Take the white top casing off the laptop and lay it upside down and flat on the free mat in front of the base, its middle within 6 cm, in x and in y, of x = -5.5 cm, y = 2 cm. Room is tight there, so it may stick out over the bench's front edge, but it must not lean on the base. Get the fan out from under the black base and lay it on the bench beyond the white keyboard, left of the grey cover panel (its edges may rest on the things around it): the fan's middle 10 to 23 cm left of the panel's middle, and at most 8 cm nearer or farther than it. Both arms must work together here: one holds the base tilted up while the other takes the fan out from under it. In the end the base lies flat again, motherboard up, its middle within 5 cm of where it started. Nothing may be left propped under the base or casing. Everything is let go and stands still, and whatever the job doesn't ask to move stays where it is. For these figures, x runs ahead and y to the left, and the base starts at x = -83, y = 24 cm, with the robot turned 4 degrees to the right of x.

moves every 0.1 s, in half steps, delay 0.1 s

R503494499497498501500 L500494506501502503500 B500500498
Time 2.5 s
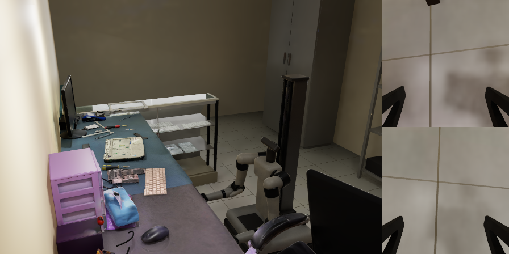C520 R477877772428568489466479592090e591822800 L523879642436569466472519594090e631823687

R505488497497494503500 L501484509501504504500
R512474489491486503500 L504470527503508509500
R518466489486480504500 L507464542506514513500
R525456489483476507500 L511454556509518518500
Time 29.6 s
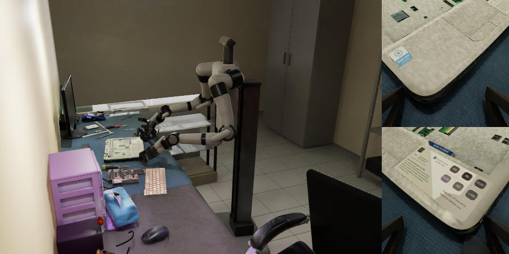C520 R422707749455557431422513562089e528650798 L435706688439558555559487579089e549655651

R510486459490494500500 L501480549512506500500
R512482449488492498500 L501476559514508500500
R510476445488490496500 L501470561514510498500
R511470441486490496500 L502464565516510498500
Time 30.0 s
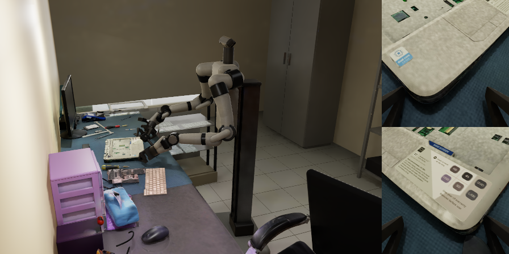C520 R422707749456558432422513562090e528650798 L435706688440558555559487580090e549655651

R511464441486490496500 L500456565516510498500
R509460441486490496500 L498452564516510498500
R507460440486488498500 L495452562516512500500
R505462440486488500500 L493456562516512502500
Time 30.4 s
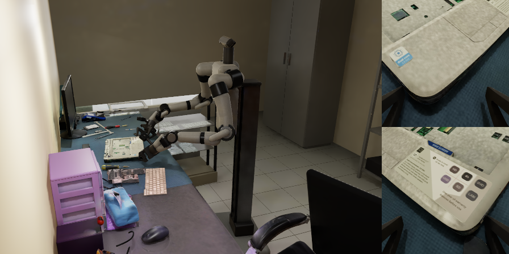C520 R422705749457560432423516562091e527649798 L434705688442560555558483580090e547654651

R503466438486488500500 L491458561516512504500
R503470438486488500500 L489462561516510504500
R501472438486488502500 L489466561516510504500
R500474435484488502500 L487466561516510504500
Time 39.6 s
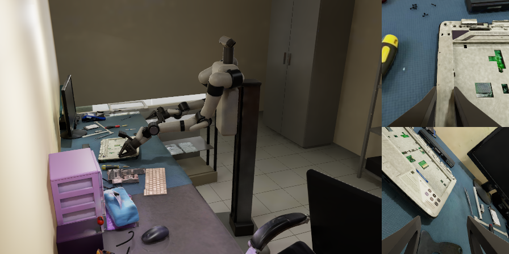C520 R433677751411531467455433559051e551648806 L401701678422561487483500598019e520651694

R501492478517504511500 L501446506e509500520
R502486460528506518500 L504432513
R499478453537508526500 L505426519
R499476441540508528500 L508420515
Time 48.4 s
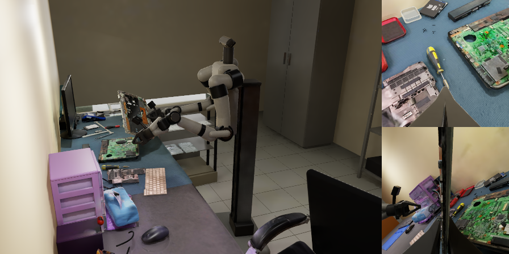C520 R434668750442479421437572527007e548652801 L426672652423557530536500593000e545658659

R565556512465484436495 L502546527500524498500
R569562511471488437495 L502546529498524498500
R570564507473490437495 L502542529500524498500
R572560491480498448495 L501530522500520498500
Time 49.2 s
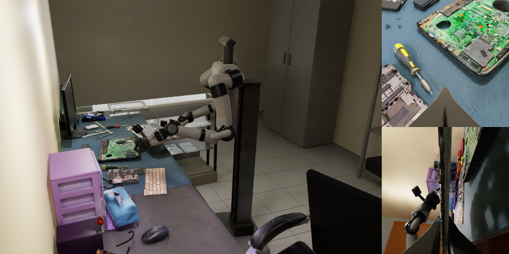C520 R462691744434495425494600499007e567652797 L426684659432557546556499583000e546657654

R572548442502530488495
R550536453499534492495
R535524459499536496495
R517516468498534498495
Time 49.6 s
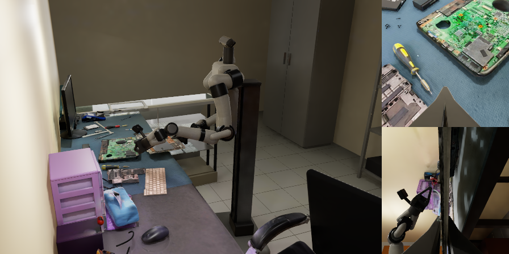C520 R473700733419500441499600501007e582653785 L426684659433557547556499583000e546657654

R510512473498532500495e514494486
R504508484500522500495e499494506
R505506491502512500495
hold
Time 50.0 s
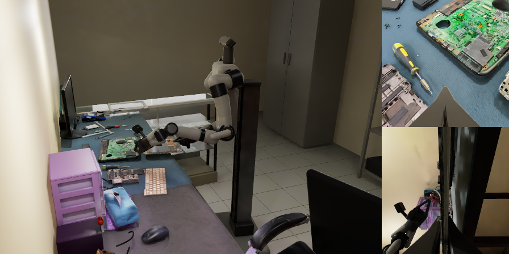C520 R475702729411501455500600501007e586653780 L426684659433558547557499582000e546657654

Re497498506
R502496498e497496508
hold
hold
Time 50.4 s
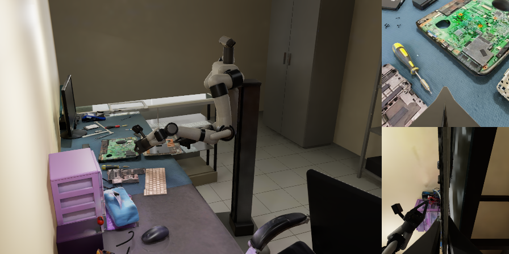C520 R474702729410501456500600501007e586653781 L426684659433558547557499582000e546657654

hold
hold
hold
hold
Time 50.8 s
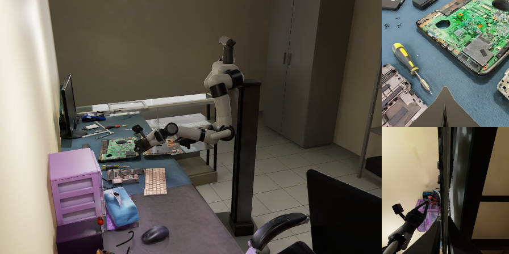C520 R474702729410500456500600501007e585653781 L426684659433558547557499582000e546657654

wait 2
R498502498
R498506498
R494508497e474500526
R494512499e467500533
R496508497
R493508503
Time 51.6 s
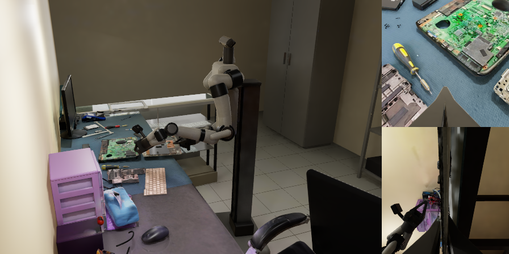C520 R474705728410500456500600500007e581653785 L426684659433558547557499582000e546657654

R494508501e474500522
R494506499e469498530
R496504497
R496504501
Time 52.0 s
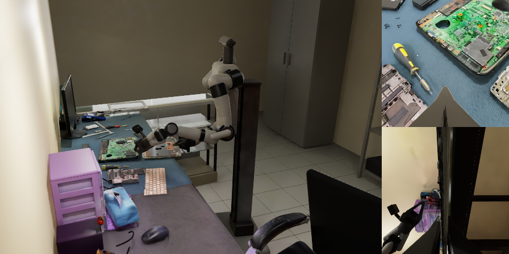C520 R474707728410500456500600500007e578653788 L426684659433558547557499582000e546657654

R498504502
R498504500e474494524
Re469494530
R496496499
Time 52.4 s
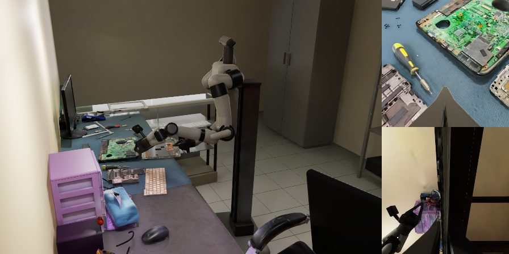C520 R474709728410500457500600500007e575653790 L426684659433558547557499582000e546657654

R495498505
hold
hold
R498496502
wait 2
R500500502500498500514
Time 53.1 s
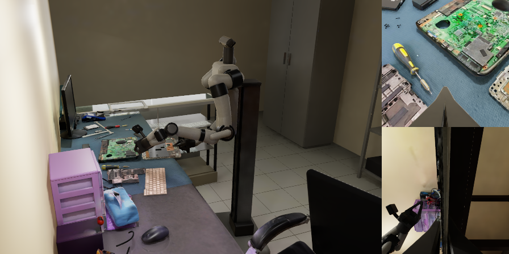C520 R474709728410500456500600500007e573653792 L426684659433558547557499582000e546657654

hold
R502498502500498500511
R508500499e480490523
R521502505498496498509e478482537
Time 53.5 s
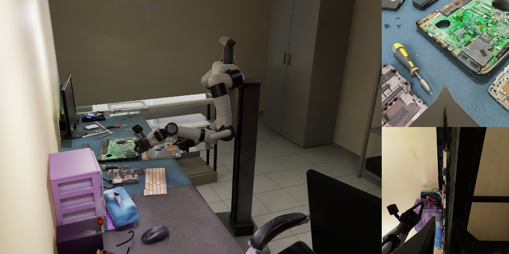C520 R473708729410499456499600500019e572653793 L426684659433558547557499582000e546657654

R531500511500492500509
R541498522505494497507
R554492518505494493500
R551474508514502488500e498456552
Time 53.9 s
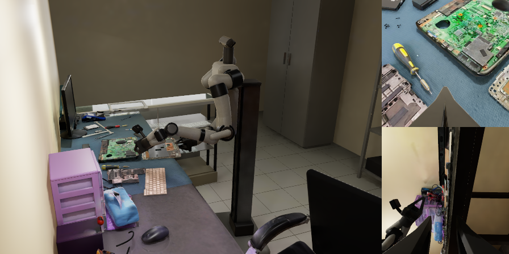C520 R478707731412499453498600501027e570649800 L426684659433558547557499582000e546657654

R544466505525510482500e490454551
R513450494533504483507
R480446499540500490507
R445454502545486499514
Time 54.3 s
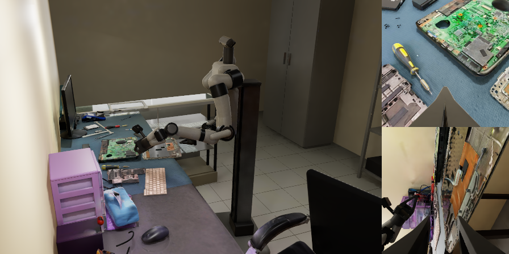C520 R483699732411516458508598519032e567642809 L426684659433558547557499582000e546657654

R422464504544474505511e390468546
R401470513547464509517e369454549
R395468514549460511512
R394476518551460512518
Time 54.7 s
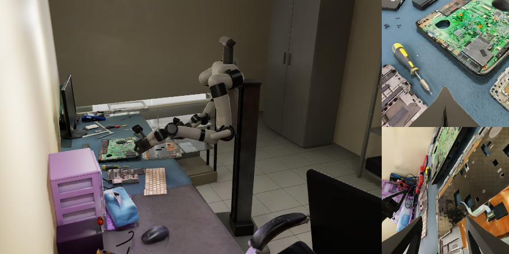C520 R465691732420528446496586551053e547635817 L426684659433558547557499582000e546657654

R396476517549460511512
R396474519549462511518
R394472520549462513513
R394476520547462513517 L499500504
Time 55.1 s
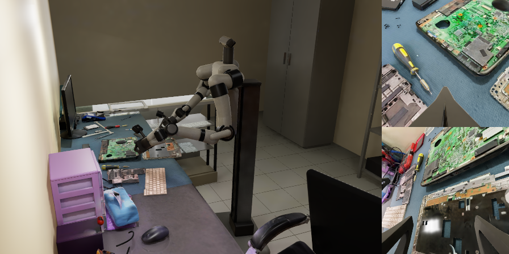C520 R448687734434541437475567570071e532628819 L426684659433558547557499582000e546656654

R394474518544462515511 L497502506
R402486519538458518511 L491514519500504500500
R409500527533456519506 L484524526
R419526538529454521500 L478538541498506502500
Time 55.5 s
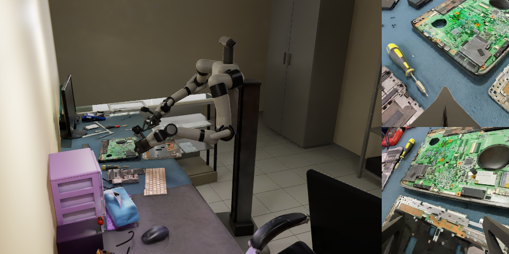C520 R428685739447554434447540575088e518624815 L426687662435558549559498581000e545656654

R431540540525450522500 L472544548498506502500
R444542538519456519500 L473542546500506502500
R449536531515462519500 L472534540500504502500
R463522515510472514500 L476520525
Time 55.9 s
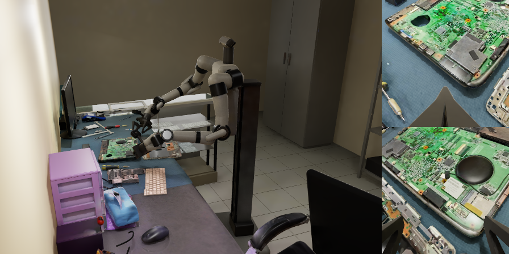C520 R415694748462559429421519558089e509625809 L422696672438558553564498577000e541656657

R474512508507482509500 L483510518500500502500
R490504498501492504500 L489500504
R497500495 L494500499
L494496497
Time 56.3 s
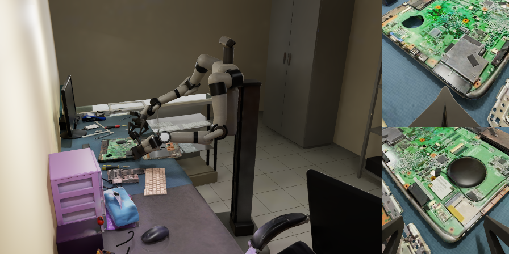C520 R411696750466560427414512550089e505626805 L420699676439557554565498576000e538656659

L494496497
L494496497
L496496497
hold
hold
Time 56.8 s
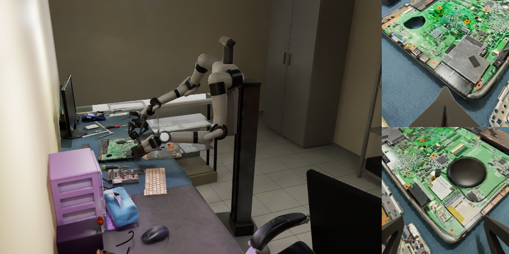C520 R411696750466559427414512550089e505626804 L419699675438557554565498576000e538656659

hold
R498504502 L500504502
R497510504 L500508502
R497524504502498500500 L501520506
R500532502 L499528506498498500500
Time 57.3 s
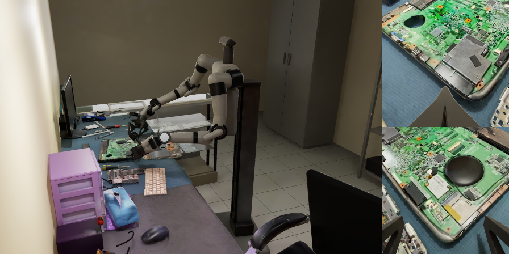C520 R410698751465560428414512550089e505627803 L419700676438557553564499577000e538656660

R500534500500496498500 L498530510
R500530498 L498524510
R501518494 L499514506
R502508490 L499508504
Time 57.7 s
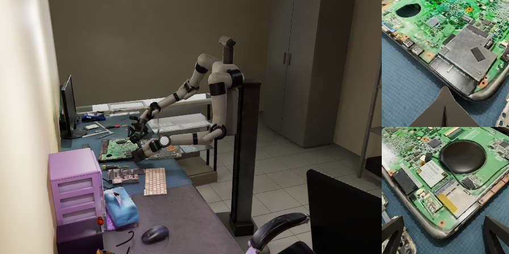C520 R410705752467560427414512550089e504630799 L419706677438558552564499577000e537657661

R502502490 L497502506
R503502492 L497500508
R503500492 L497496508
R503500492500498500500 L497496508
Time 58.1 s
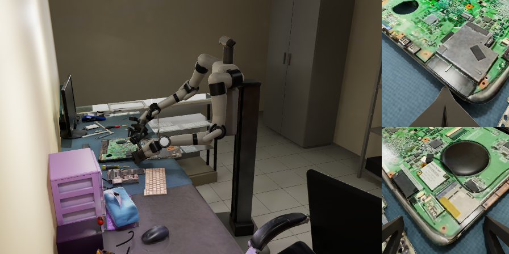C520 R409705750467560427414512549089e503631798 L419707678437558552563499577000e536657662

R504500488 L498494512504502503500
R504498486498496500500 L498494516
R507498481 L499492522
R509494469496494499500 L498490528506504501500
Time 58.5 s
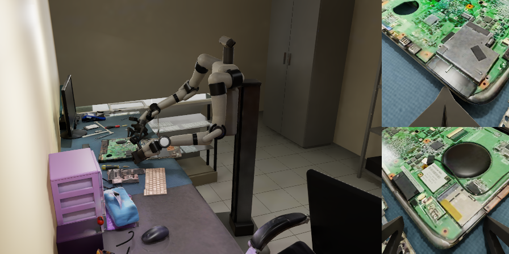C520 R409705749467559427414512549089e503631798 L419707678437558552563500577000e536657662

R512494461494492499500 L499488536508506501500
R514492450492490499500 L499486546510508502500
R515486440490488500500 L498480552510508502500
R517482432488486500500 L497476558512510502500
R517472430488482502500 L495466560512510502500
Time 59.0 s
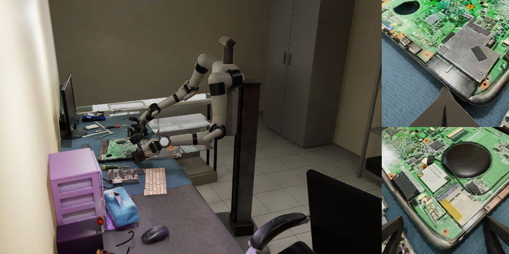C520 R409705749467559427414512549090e503631798 L418707678437558551563500578000e536657662

R517464428486480502500 L494456564512512502500
R516456432483476507500 L492444564514514502500
R514448433481476515500 L490436563514514502500
R512448435478478523500 L488430563514516500500
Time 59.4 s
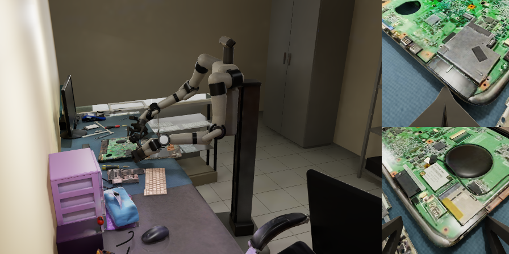C520 R409703750468557425412511546091e503631798 L418705678438560551562498579000e536656662

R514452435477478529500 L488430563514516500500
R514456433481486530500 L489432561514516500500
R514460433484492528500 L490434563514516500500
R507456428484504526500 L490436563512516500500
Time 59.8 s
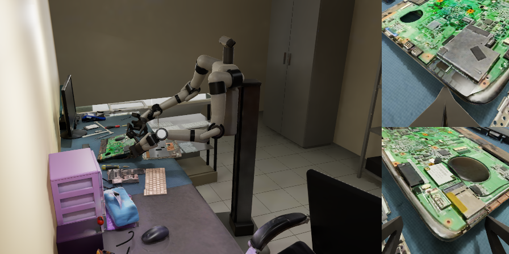C520 R408698749458545421411496545091e507634800 L416697677440561551561494579000e533655661

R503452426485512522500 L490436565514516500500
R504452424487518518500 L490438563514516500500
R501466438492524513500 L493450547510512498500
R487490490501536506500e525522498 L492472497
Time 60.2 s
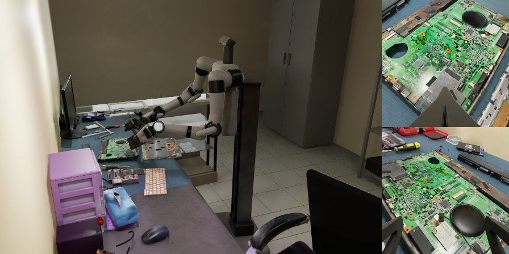C520 R407688735442530424419487557090e511637800 L414688688445558560568489573000e530653661

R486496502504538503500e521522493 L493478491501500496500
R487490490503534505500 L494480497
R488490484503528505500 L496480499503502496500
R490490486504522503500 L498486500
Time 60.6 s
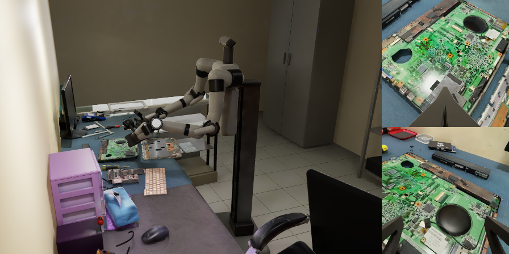C520 R404687737426531440434484574090e514640799 L413685687446559559567488573000e528652660

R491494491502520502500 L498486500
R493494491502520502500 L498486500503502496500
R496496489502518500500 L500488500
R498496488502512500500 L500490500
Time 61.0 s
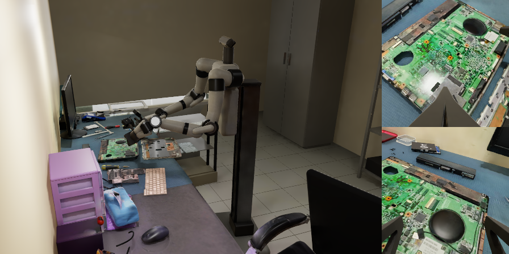C520 R401686736417530453446482582090e514643796 L412683687446560560567487573000e526651660

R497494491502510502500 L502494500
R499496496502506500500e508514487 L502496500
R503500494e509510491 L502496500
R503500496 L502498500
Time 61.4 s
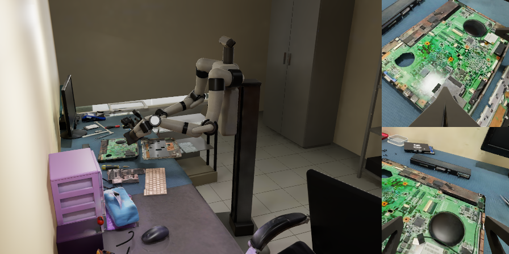C520 R400686735414530458452481586090e514645793 L411682686447560560567487573000e526650659

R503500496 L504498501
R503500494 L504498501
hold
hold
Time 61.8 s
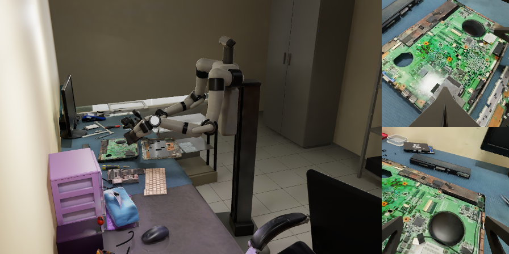C520 R400686735414530458452481586090e515645793 L412682687447560561567486572000e526650659

R500496498
R500496498
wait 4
R503500505500496498500 L502502498
R504504511501492494500 L503506494498498500500
R509510524500482484500 L508518487495498503500
R512518540502476476500 L511528481495496507500
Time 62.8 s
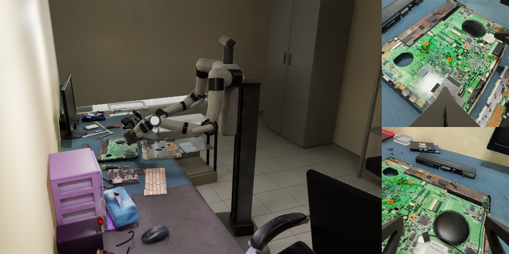C520 R402687734418533453446484582090e514644794 L412682686447559561568486572000e526650659

R510514556504470472500 L518542472493494507500
R511516558503466468500 L519546468491492509500
R513520563503464466500 L517544468490494511500
R512522565503466466500 L517544468492494511500
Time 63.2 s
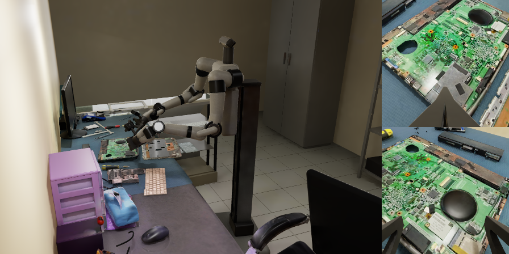C520 R406692741441549436425497566090e512636802 L415689682443558558566492574000e531653660

R509522550502472472500 L514548474493494507500
R504524539501478480500 L515556478493494505500
R500532524502486488500 L510556487495496503500
R499534504499492494500 L505552491
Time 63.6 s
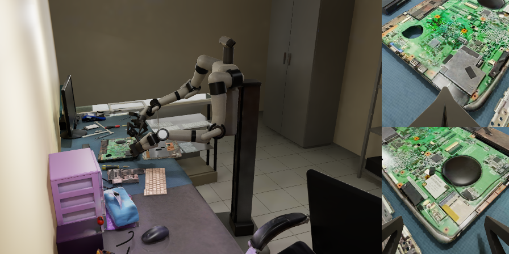C520 R409699752465560428414510551090e506631802 L417698678438557554565498576000e536656660

R497530493 L502540498
R497524493 L497528504
R493508495 L497518506
R495502495 L497514504
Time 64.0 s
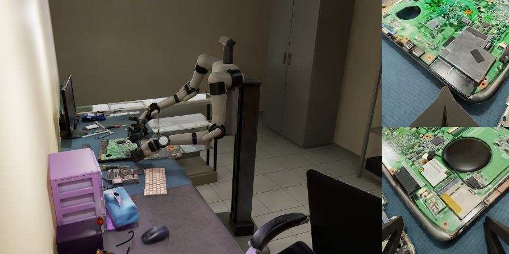C520 R409706751468560427413513548090e504633797 L418706678438558553564497577000e536656662

R496500497 L497504506
R496498497 L497504506
R496498497 L497502508
R497498495 L497500508
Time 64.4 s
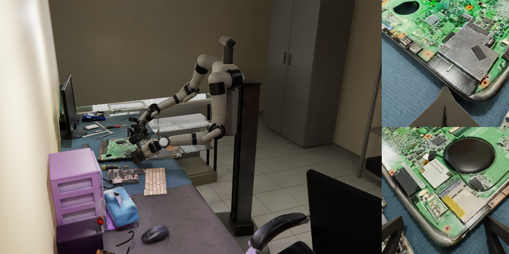C520 R409707750469560427413513548090e504633796 L418707678438558553564498577000e535656662

R497496491 L497500508
R498496490 L496500512
R500496488 L496498514
R501496482498500502500 L497496520500502502500
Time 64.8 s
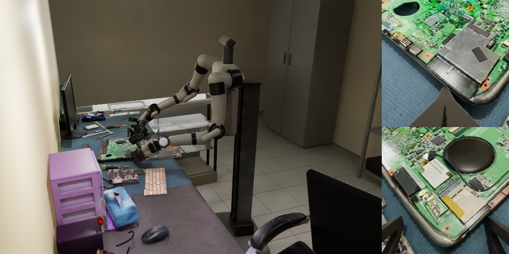C520 R409707750468561427414513549090e504633796 L417707678437558552563499578000e535656663

R502492472495498503500 L498494526502504502500
R503490464493496503500 L497492534504506503500
R507488455491492503500 L498490540506506503500
R508486445490490502500 L497488546507508505500
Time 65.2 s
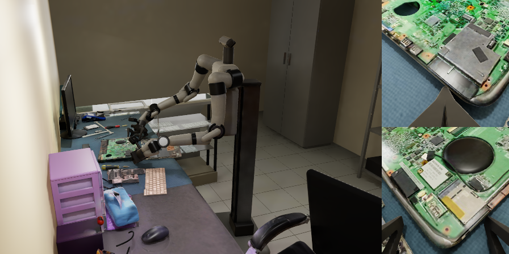C520 R409707750467561428414512549090e504633796 L417707678437558552563499578000e535656663

R509484439488488502500 L496484552507508505500
R512482431486488502500 L495482558509510505500
R513482429486488502500 L497484560510510503500
R513480427486488502500 L497482560510510503500
